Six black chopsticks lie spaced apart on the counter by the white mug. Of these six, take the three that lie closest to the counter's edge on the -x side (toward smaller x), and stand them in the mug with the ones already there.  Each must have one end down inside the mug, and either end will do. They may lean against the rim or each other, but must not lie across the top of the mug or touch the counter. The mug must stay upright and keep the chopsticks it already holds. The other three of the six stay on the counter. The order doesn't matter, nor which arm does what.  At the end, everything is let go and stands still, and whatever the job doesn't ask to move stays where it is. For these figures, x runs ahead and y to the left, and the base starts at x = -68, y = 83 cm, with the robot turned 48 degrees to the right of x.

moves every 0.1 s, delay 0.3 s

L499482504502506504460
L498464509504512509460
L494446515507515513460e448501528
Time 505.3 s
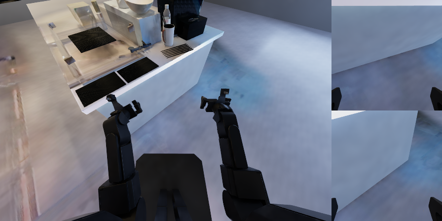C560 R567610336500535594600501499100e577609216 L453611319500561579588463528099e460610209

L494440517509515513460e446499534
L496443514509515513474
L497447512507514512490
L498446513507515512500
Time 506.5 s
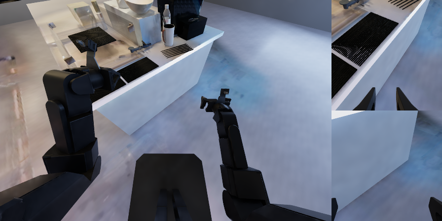C560 R567610336500535594600501499100e577609216 L450565330523551583597499474022e416598241

hold
hold
hold
hold
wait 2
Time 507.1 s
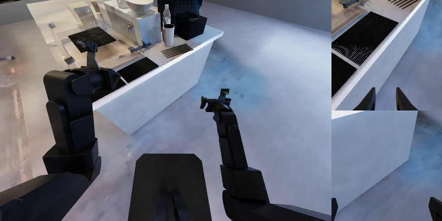C560 R567610336500535594600501499100e577609216 L450566330522552583597499474022e416598241

B504498499
B508495499
B513493500
B516491500
B518489500
B518489500
B518488500
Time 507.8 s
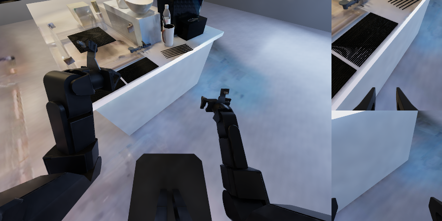C560 R567610337500535594600501499100e577609216 L451566330522551583597499474022e416599241

B518488500
B518488500
B518489500
B518489500
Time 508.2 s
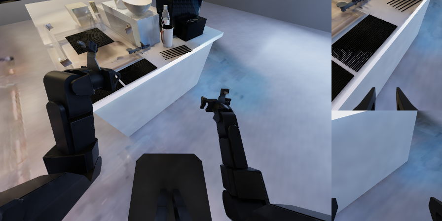C560 R567606339500535594600501500100e577604218 L451561332522551583597499474022e417594243

B518489500
B518489500
B518489500
B519488500
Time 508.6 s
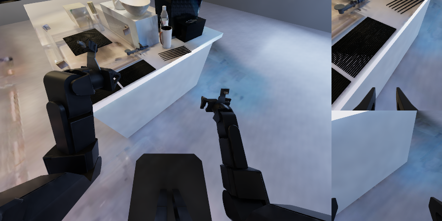C560 R566609337500535594600501499100e576608216 L450565330522551583597499474022e415598242

B519488500
B519488500
B518488500
B518489500
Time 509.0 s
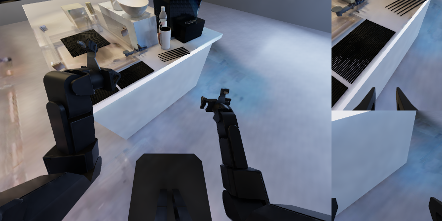C560 R567611336500535594600501499100e576610216 L450567330523551583597499474022e416600241

B518489500
B518489500
B518489500
B518489500
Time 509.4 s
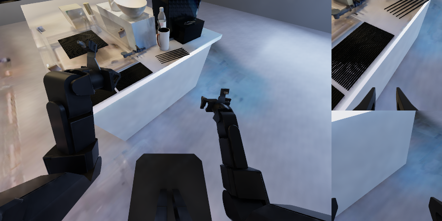C560 R568608337501535594600501498100e577607216 L451564331523551583596499473022e416597243

B518489500
B518489500
B518488500
B518488500
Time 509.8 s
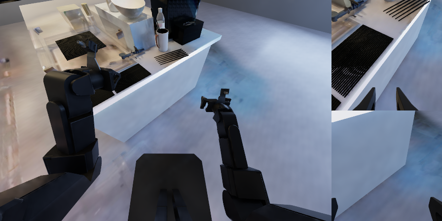C560 R569612337500535594600501499100e578611216 L452568331523551583597499474022e418601242

B518488500
B518488500
B518489500
B518489500
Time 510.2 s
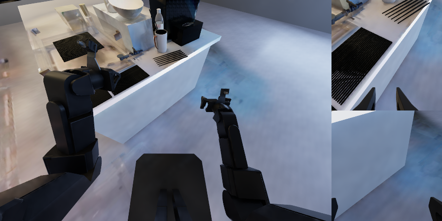C560 R565610335501535594600501498100e573608214 L448565330523551583596499473022e413598241

B519489500
B519489500
B519489500
B518488500
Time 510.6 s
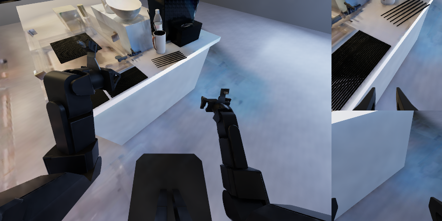C560 R566612336500535594600501499100e575610216 L449567330523551583597499474022e415600242

B518488500
B518488500
B518489500
B518489500
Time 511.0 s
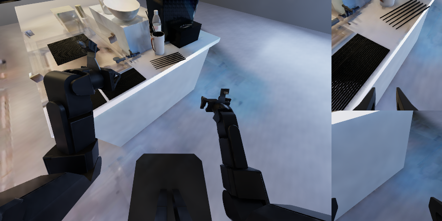C560 R565611340500535594600501500100e575610219 L448567333522551583597499475022e414600244

B518489500
B518489500
B518489500
B518489500
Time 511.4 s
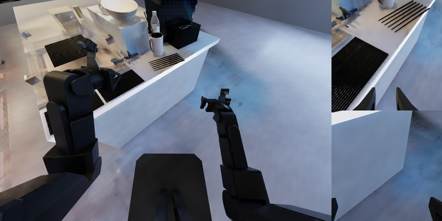C560 R565613336501535594600501498100e573612216 L448569331523551583596499473022e413602242

B518488500
B518488500
B518488500
B518489500
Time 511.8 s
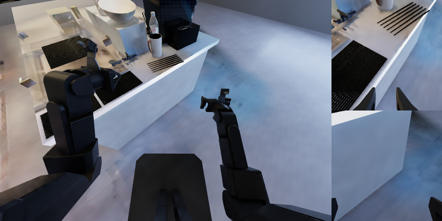C560 R567611342500535594600501499100e577610221 L451567336523551583597499474022e416600247

B518489500
B518489500
B518489500
B519488500
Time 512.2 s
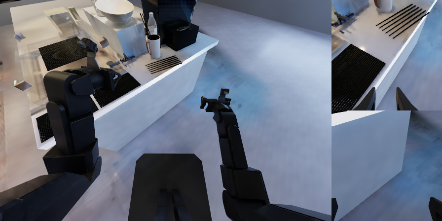C560 R570611338501535594600501498100e578610218 L453567333523551583596499473022e418600245

B519488500
B519488500
B518489500
B518489500
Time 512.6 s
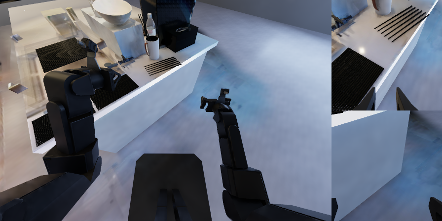C560 R565610337500535594600501500100e575609216 L448566330522551583597499475022e414599241

B518489500
B518489500
B518488500
B518488500
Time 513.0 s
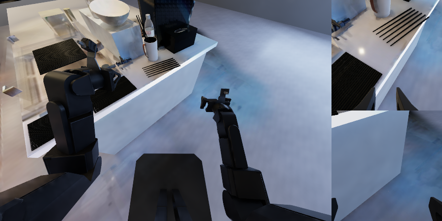C560 R565612337500535594600501500100e575611216 L449568330522551583597499474022e414601242

B518488500
B518489500
B518489500
B518489500
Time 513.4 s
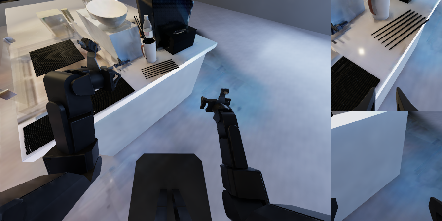C560 R570609337500535594600501500100e581608217 L454565330522551583597499475022e420598241

B518489500
B518489500
B519489500
B519488500
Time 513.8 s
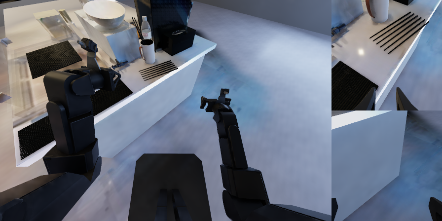C560 R568610341500535594600501499100e577608221 L451565335522551583597499474022e417598246

B519488500
B518488500
B518488500
B518489500
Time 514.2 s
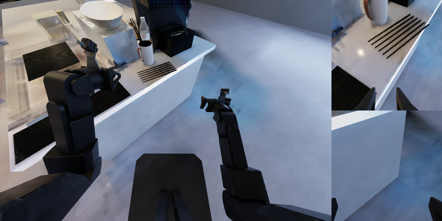C560 R568611337501535594600501498100e576609216 L451566332524551583596499473022e415599244

B518489500
B518489500
B518489500
B518489500
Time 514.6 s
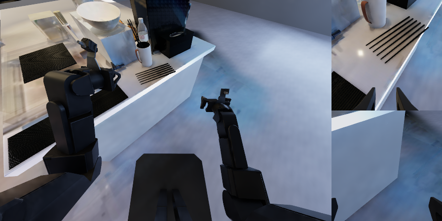C560 R566609338501535594600501499100e575608217 L450565332523551583597499474022e415598243

B518489500
B518488500
B518488500
B518488500
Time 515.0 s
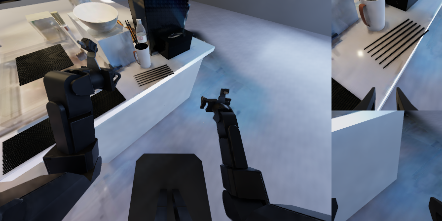C559 R565608339501535594600501499100e574606218 L448563333523551583596499474022e413596245

B518488500
B519489500
B519489500
B519489500
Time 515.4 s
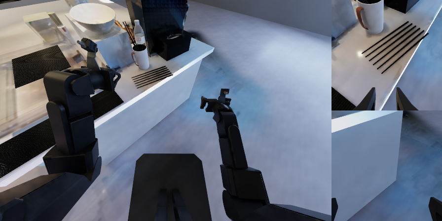C561 R568609338501535594600501498100e577608217 L452565333523551583596499473022e416598244

B518489500
B518489500
B518488500
B518488500
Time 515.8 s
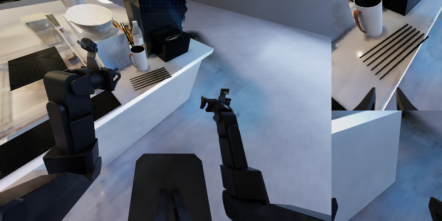C560 R565610337500535594600501500100e575609216 L448566330522551583597499475022e414599241

B518488500
B518489500
B518489500
B518489500
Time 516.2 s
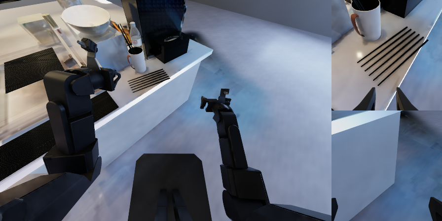C561 R567613336501535594600501499100e576611215 L450568330523551583597499474022e416601241

B518489500
B518488500
B518488500
B518488500
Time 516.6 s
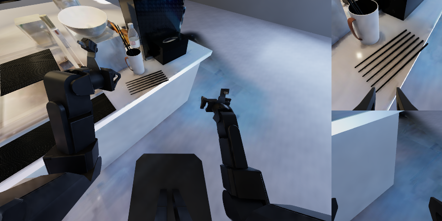C560 R568611338500535594600501499100e578609217 L452566332523551583597499474022e417599243

B518489500
B519489500
B519489500
B519489500
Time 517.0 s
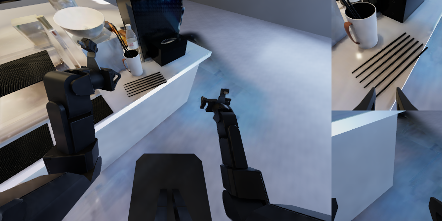C560 R566610337501535594600501499100e575609216 L449566331523551583596499474022e414598242

B518489500
B518488500
B518488500
B518488500
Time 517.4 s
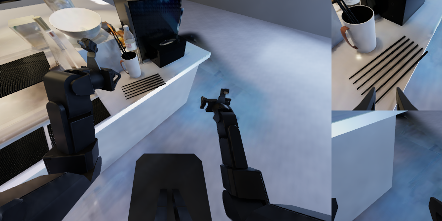C560 R565611336501535594600501499100e573610215 L448567331523551583596499474022e413600242

B518489500
B518489500
B514491500
B510494500
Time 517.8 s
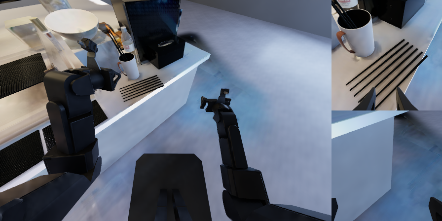C560 R566611336501535594600501499100e575609215 L450566330523551583596499474022e415599241

B506496500
hold
hold
hold
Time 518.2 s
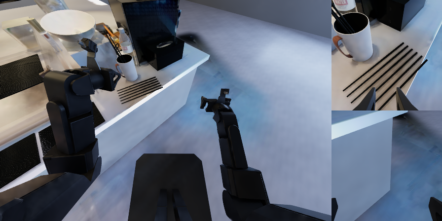C560 R564607338501535594600501498100e572606217 L447563333523551583596499473022e412596245

hold
L507510504495504504500
L514519509490509508500
L517523514487512510500e474477525
L512526516486511510500e468471528
L508528515486510513500
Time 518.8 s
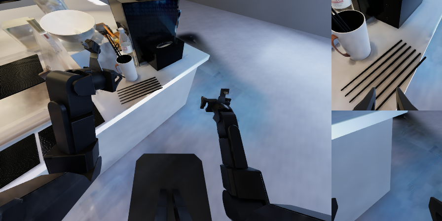C560 R564607338501535594600501498100e572606217 L450565332525555580595501469022e411594246

L512528514486510511500
L516527515486511509500e486474532
L514527515486510509500e484469534
L506528516487510513500
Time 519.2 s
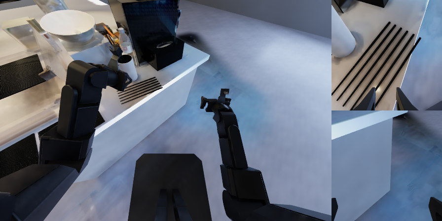C560 R564607338501535594600501498100e572606217 L457573337528572564588509453022e403586256

L508528515486510512500
L511529515485509511500e497469536
L513527515486510511500e498464539
L508526516487510512500
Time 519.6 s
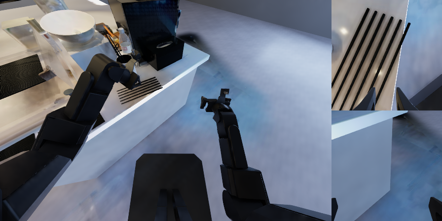C560 R564607338501535594600501498100e572606217 L464583341527585546577510437022e400577269

L504528516487509512500
L501520511491503507500e503474524
L505516510492503506500e507476524
L504515509492506508500
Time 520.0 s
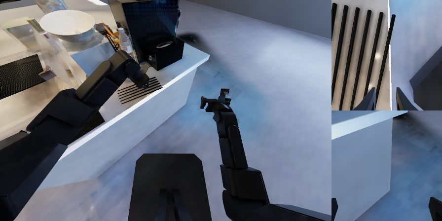C560 R564607338501535594600501498100e572606217 L471592345520594526563508423022e402565283

L502517513492504508500
L505511508494502503500
L503510505495502503500e505478516
L500508506496502504500e504473517
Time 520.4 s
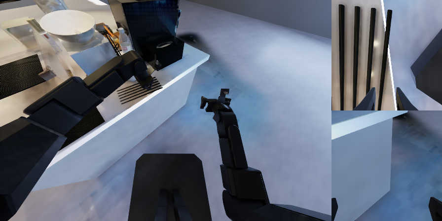C560 R564607338501535594600501498100e572606217 L474598348512598514556505417022e405557292

L494506510497502507500
L495507509496500504500
L499510505496501503500e508484512
L504508504496502503500e509479514
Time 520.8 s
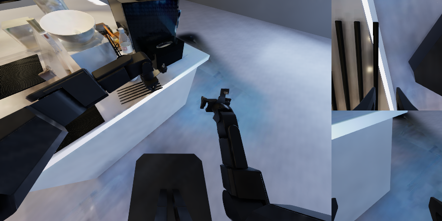C560 R564607338501535594600501498100e572606217 L478601349509599507550502413022e410551298

L498504508498502505500
L499503507
L499504503e503490506
L498503502e501490504
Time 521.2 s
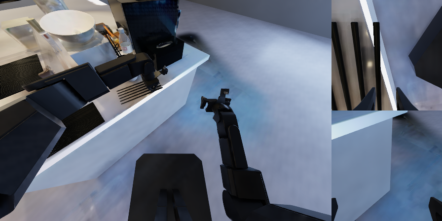C560 R564607338501535594600501498100e572606217 L478604350505600502547500412022e412546302

L494500505
L495499505
L495500504
L495500504
